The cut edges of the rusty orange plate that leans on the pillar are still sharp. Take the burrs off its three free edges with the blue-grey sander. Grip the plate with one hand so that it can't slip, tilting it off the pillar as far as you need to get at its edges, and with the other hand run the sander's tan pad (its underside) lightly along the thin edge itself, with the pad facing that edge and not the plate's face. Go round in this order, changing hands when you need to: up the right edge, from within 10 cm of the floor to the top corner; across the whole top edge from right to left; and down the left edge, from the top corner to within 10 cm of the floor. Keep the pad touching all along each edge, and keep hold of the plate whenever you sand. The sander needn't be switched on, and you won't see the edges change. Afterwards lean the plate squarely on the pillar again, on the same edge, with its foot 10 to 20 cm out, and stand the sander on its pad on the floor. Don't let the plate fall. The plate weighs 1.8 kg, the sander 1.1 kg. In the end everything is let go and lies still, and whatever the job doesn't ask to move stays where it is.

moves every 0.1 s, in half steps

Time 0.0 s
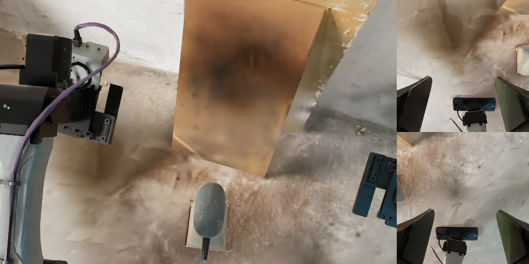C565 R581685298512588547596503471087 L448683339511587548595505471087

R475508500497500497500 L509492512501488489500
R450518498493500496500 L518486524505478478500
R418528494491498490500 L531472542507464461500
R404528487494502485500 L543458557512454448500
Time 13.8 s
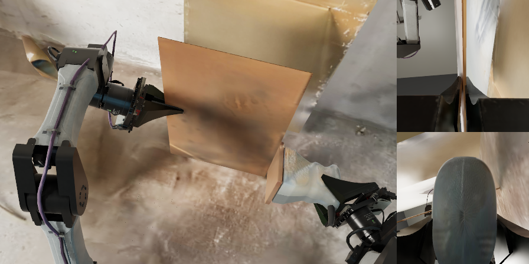C565 R568738328456515588480595474062 L492694350593532482520496598004

R455342485540460496490 L484598477489514540496
R456342482540460496490 L484598477489514540496
R459346477540460496490 L486598477489514540496
R461342475542460494490 L486598477489514540496
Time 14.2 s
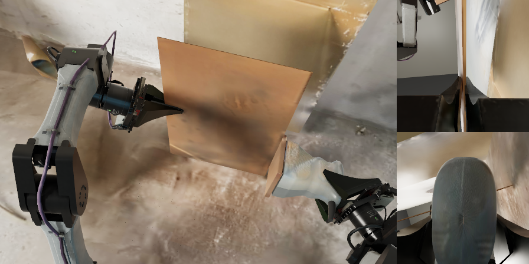C565 R567732328456512589478595476062 L492694350593532482520496598004

R460338473545460491490 L486598477489514538497
R463334474543460489490 L486598477489514538497
R463332476539462490490 L486598477489514538497
R465328476538464488490 L486596477489514538497
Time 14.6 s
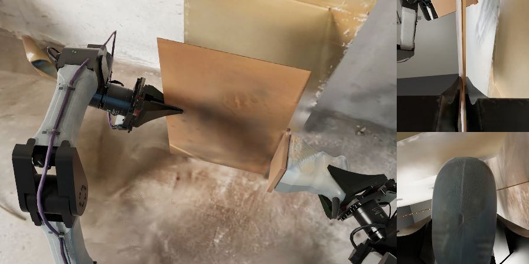C565 R567723328455507589478596481063 L492694350593532482520496598003

R465328476536466487490 L486596477487514538497
R463336474534468487490 L486596479487514538497
R463344474530470488490 L486596479487514538497
R465346474528470489490 L486596479487514538498
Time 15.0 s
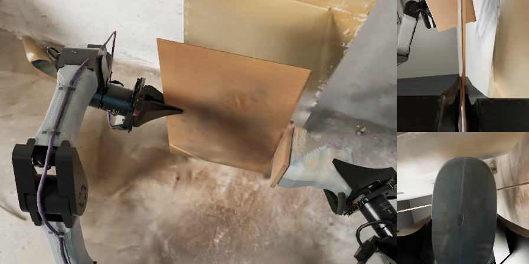C565 R567714328454504589480597485063 L492694350593532482520496598003

R465344474528472489490 L486596479487514538498
R463338474530474488490 L486596479487514538498
R462336472532474488490 L486596479487514538498
R462336471532476488490 L486596479489514538498
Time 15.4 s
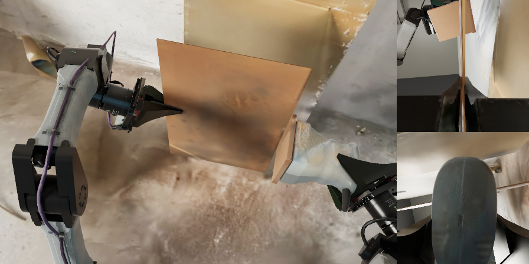C565 R567706328454503589480597487063 L492694350593532482520496598002

R462332471531476486490 L486596479489514538498
R461330469531478486490 L486596479489514538498
R461326469533478485490 L486596479489514538498
R461326467533478485490 L486596479489514538498
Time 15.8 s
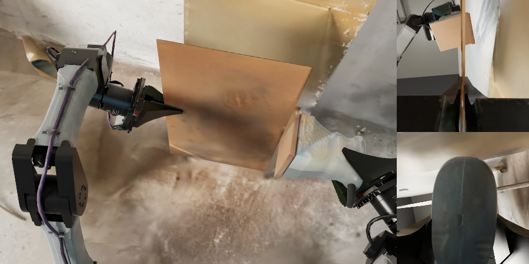C565 R567697328454501589480597489063 L492694350593532482520496598002

R461328467531480486490 L486596479489514538498
R458328465531482484490 L486596479489514538498
R457326461531482484490 L486596479489514538498
R457324461533484483490 L486596479489514538498
